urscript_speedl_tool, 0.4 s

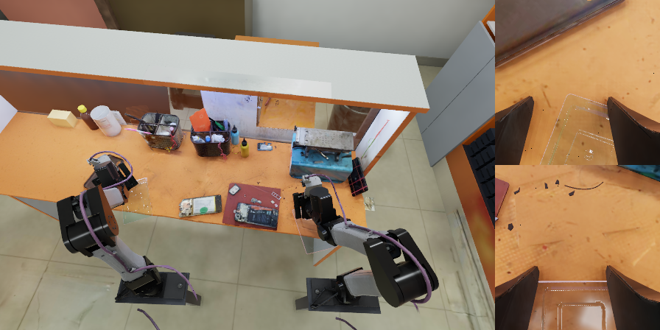R 210 936 377, -18 64 74, 97 0 23, 65. L -516 936 461, -47 63 61, 79 -1 61, 72. Camera 955, -1 86 51, 100 1 0

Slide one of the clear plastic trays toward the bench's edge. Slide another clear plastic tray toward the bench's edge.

speedl(in_tool([0.076, 0.001, -0.022, 0.01, -0.03, 0.01]), a=5) # right
rq_move(67) # right
speedl(in_tool([0.043, 0.001, 0.006, -0.01, -0.01, 0.01]), a=5) # left
rq_move(45) # left
